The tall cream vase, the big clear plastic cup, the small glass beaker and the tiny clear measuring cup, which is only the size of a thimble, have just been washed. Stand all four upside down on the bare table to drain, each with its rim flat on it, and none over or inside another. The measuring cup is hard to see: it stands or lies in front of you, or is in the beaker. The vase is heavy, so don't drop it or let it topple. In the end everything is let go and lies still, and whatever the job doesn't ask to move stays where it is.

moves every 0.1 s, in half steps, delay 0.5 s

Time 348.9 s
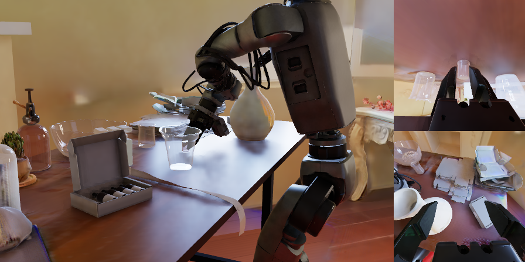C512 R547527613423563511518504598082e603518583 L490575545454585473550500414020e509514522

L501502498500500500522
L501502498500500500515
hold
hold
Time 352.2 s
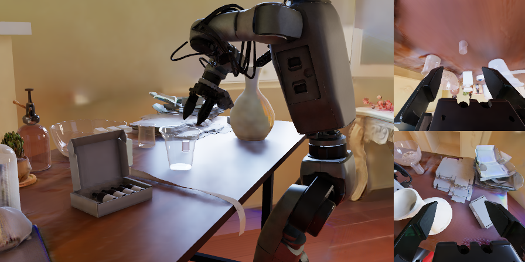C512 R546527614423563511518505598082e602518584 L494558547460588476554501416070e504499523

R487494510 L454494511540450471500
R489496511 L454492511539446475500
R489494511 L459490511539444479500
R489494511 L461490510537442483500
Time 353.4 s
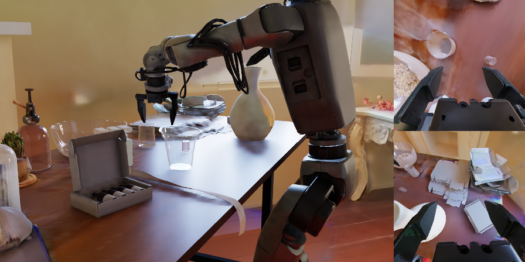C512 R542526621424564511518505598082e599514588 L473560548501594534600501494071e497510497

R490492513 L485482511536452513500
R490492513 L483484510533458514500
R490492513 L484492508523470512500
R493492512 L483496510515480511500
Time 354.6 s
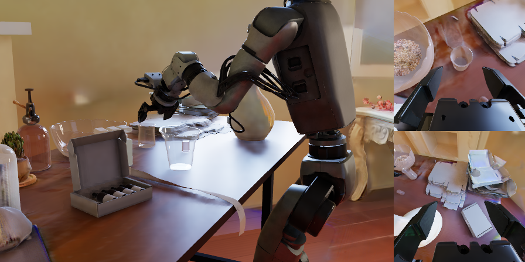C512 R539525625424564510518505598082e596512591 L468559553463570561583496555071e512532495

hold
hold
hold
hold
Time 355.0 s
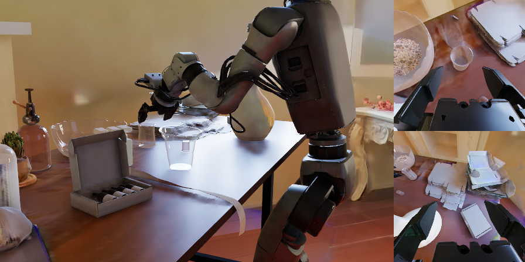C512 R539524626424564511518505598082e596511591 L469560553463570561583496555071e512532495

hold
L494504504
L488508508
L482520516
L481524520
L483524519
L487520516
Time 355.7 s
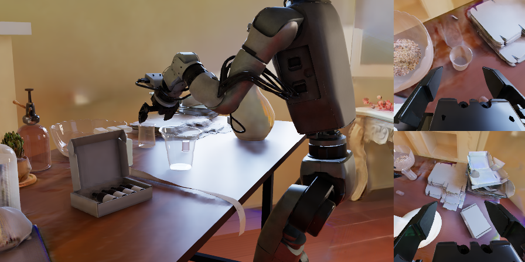C512 R539524626423563511518504598082e596511591 L469560553463570561584497555071e513532495

L489514517
L490512513
L491510511
L492508510
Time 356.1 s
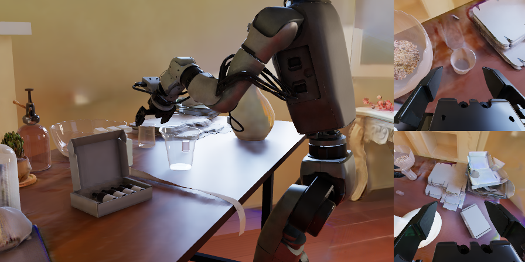C512 R539524626423563511518504598082e596511591 L466563556462570560583497555071e512531497

L494506510
L494506510
L494506510
L494504508502502501465
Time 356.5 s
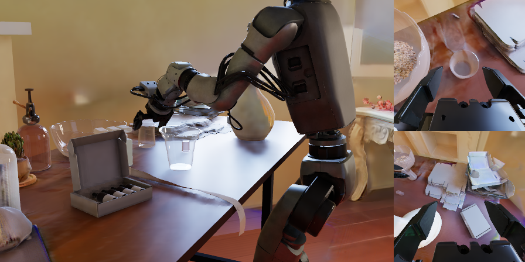C512 R539524626423563511518504598082e596511591 L464566558462570560583497556071e511531499

L496500505502502501465
L498496504502502501477
L497496501500500500488
L497496501499500502488
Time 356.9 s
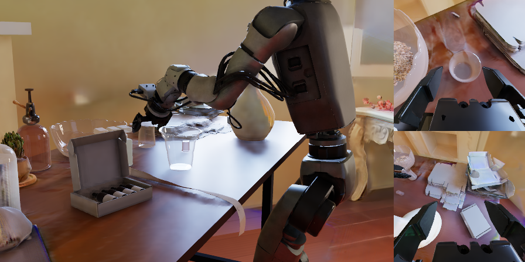C512 R539524626423563511518504598082e596511591 L463568559462570560583497556071e511530500

L497496501499500502488
L497496501
hold
hold
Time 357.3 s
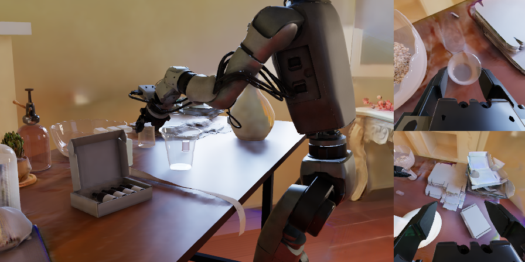C512 R539524626423563511518504598082e596511591 L463568560463570561584497555049e511530501

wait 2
R496500500500492496490 L500492500
R491500501499486491490 L500486500
R474504500496474483494 L498470504514500493490
R462508497494466478500 L496456505526498485490
R447510491490460478500 L495436513546498474490
R442516484485458479500 L496424520558498466490
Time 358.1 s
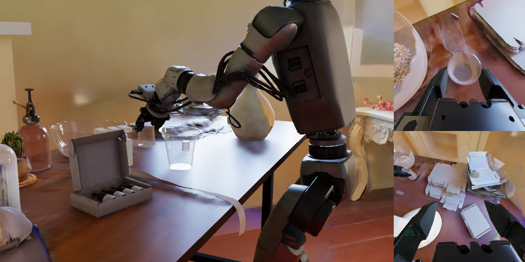C512 R538524626423563511518504598080e596511592 L463568560463570561584497555049e511530501

R438514476484460482500e428450518 L494414526566498462490
R441514475485462485500e424456512 L494412526566500460490
R444510468482466490500 L496416524566502460490
R441508460480468496500 L502418522566504460490
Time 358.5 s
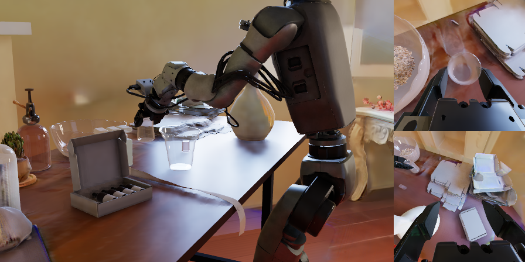C512 R532522627427569500502502600073e591504595 L463563561465566566583489555049e510529500

R444502457483470499500 L504422521566504460490
R443496455485472505500 L507422520564506460490
R441486445484472513500 L510422517565508458490
R433482431481470520500 L514422514565510458490
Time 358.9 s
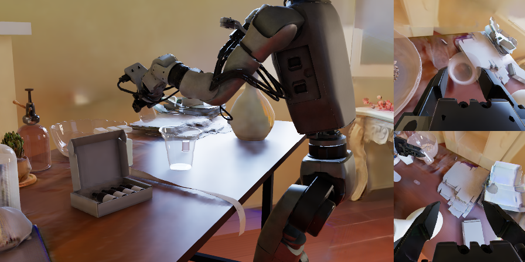C512 R519520623434572477478510597073e578496599 L462549566477545586576454545049e508528500

R433474422482470527500 L520424510564512455490
R431468415482472532500 L521424507564514455490
R433462411485474537500 L523430501563514453490
R433458405487474542500 L525436497559516451490
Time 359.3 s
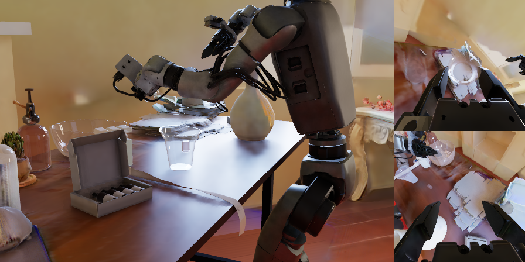C512 R506519614438566457458519589073e564492597 L463534571486511598561423517049e507526502

R444462412489480537500 L524446495553514455490
R451464419491484531500 L523456492546514458490
R464472440497492518500 L516470492535510469490
R475482457498496510500 L509484493526508474490
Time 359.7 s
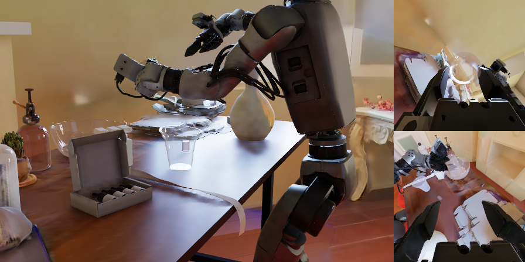C512 R495516601438552442442520579073e557492594 L467523573491483598542410488049e508526505

R488490478 L504494495515506485490
R493492486 L503496497510504491490
R497492492 L503496499505502498490
R499494493 L501494498
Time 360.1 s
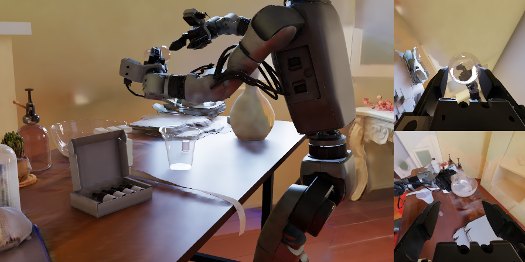C512 R485512587436537432431512571073e554496592 L471514574490457590517410459049e510527508

R499492493 L503494499
R499492493 L503496499
R498494495 L501496498
R499496497
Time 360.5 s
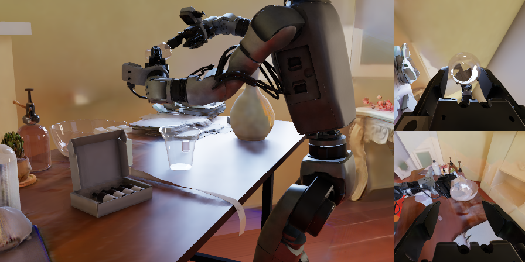C512 R482511584436536432431510571073e554497592 L471513573488452587509412453049e511527508

R499496497
hold
hold
hold
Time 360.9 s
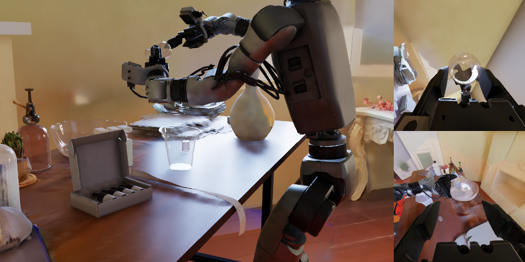C512 R482511583436535432430510571073e554497592 L471512573488450586509413451049e511527508

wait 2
R494502493
R488504488
R479508478
R475514477
R478516480
R482516486
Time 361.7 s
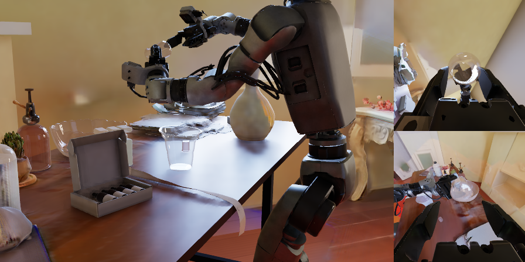C512 R482510583436534431430510571073e553497592 L471512572488450586509413451049e511527508

R485514489
R487512490
R488512493
R490510494
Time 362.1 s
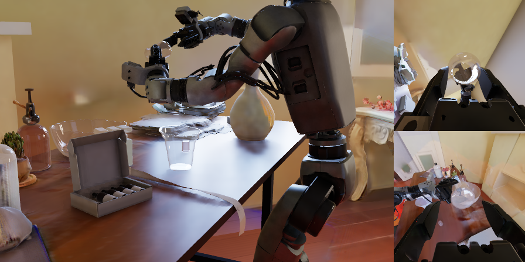C512 R478511578436533430429511570073e551498590 L471512572488450586509413451049e511527508

R490510494
R490510494
R492510494
R494510498503500499464
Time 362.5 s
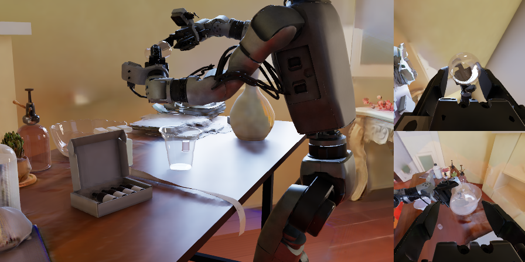C512 R476512575436532430429511570073e549498588 L471512572488450586509413451049e511527508

R497508501503500499464
R498506504503500499477
R501506503503500497488
R502506501503500497489
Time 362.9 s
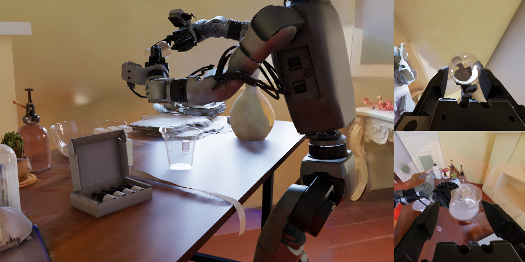C512 R474513573436532430430511570073e548498587 L471512572488450586509413451049e511527508

R502506501503500497489
R502506501
R501506503
R501504503
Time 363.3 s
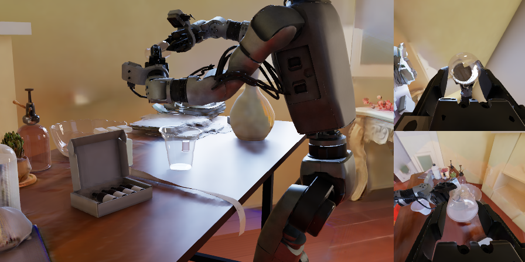C512 R473513574435532431430511571049e547498587 L471512572488450586508413451049e511527508

R501504503
R501504503
R501504503
hold
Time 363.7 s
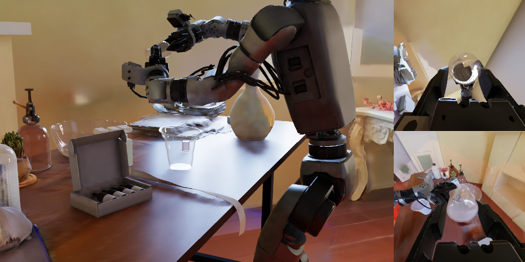C512 R473513574436533431430511571049e547498587 L472512572488450586508413451049e511527508

L499498502500500500524
L499498502500500500524
L502498501500502500517
R499494497
R499494497
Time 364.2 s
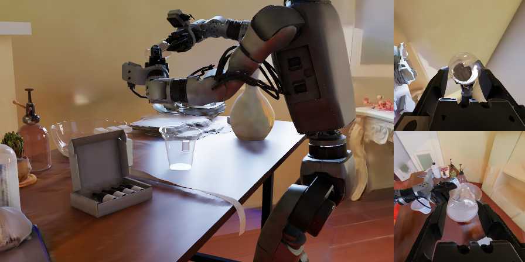C512 R474513574436534431430511571049e547498587 L472512572488450586508413451049e511527508

R499494497
R499494497
L501510481
R501498498502498501490 L505520463
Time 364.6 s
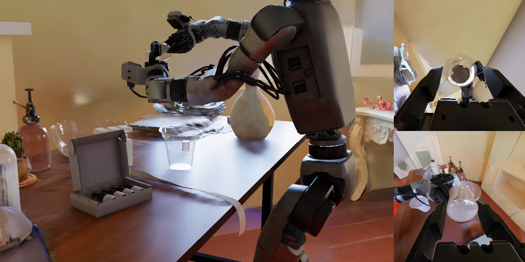C512 R474514574436536432430510571049e547498587 L471512573488450586509413451071e511527508

R506510490514494493490 L498524432
R511522483526490485490 L490520414
R526550463545482475490 L473502409
R538570451554476468490 L462486415
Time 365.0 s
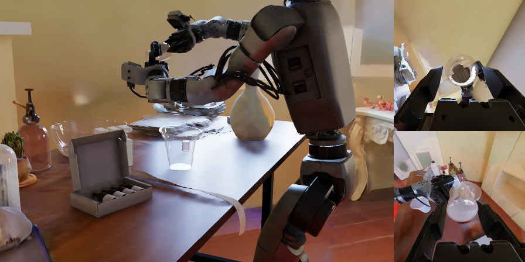C512 R474514574436535432430510571049e547498587 L471512572488451586508413451071e511528507

R551582441561472469490 L460482429
R558590440561470469490 L464484442
R562590439562468472490 L476496464
R566592441561468473490 L484500476
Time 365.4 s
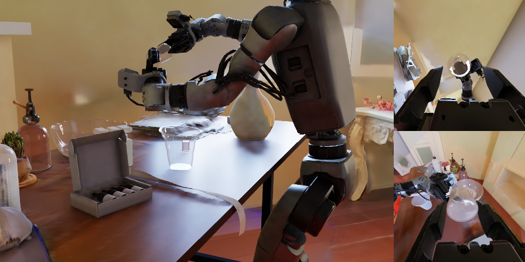C512 R476517571442546432427508568049e547497587 L470516559489451587509413452071e509528500

R567588443562468476490 L491504490
R568586446560466480490 L496504494
R566584456559468483490 L497504497
R562580461556470484490 L497502497
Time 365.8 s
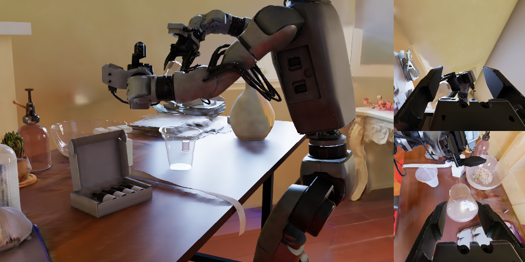C512 R484528562463572442417503556049e547497587 L463512548489450586509413451071e503523493

R554572470552474489490 L497504497
R548568474547476491490
R538562486541480495490
R531558489536482496490
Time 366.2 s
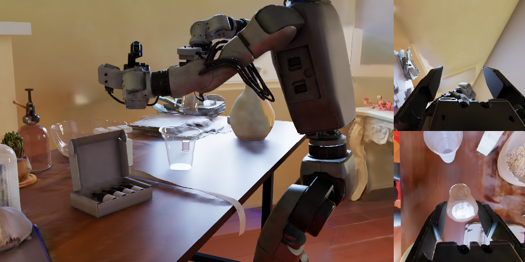C512 R498544549489594467406501533049e542498581 L462512547489450586507413451071e501520492

R516548498523490501490
R505542504514498504490
R495524507507502505490
R492512503505502504490
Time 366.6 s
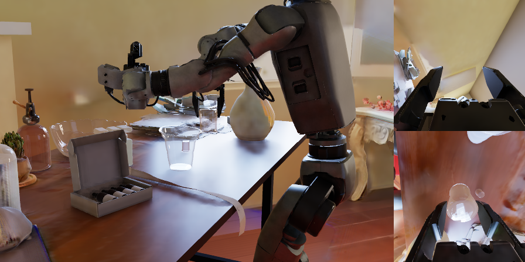C512 R509556541501600492401502516049e537500573 L462512546489451586508413451071e501520492

R490502504502502505490
R490502502
R490502502
R493502501
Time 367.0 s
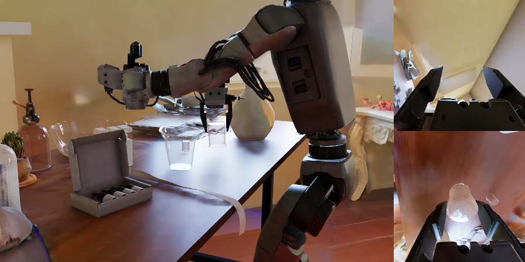C512 R512562541503600502401503511049e536502568 L462512546489451586508413451071e501520492

R495500502
R496500500
hold
hold
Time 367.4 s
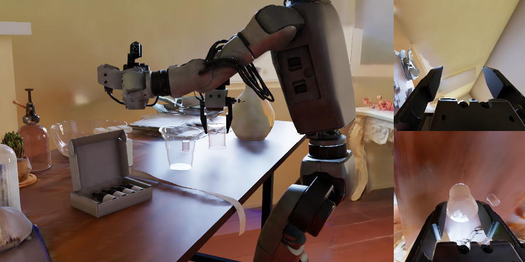C512 R512563541502600503401502512049e536503568 L462512546489451586508413451071e501520492

hold
hold
R500504500
R500510500
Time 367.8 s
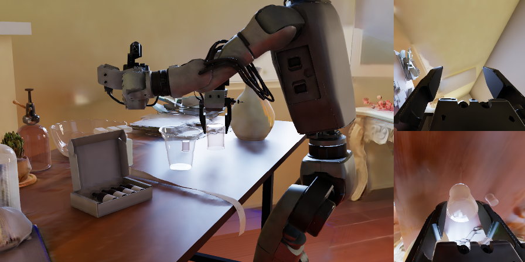C512 R511563541501600503401500512049e536504568 L462512546489451586508413451071e501520492

R500512500
R500512500
R501510503
R501510503
R501510503
R499510502
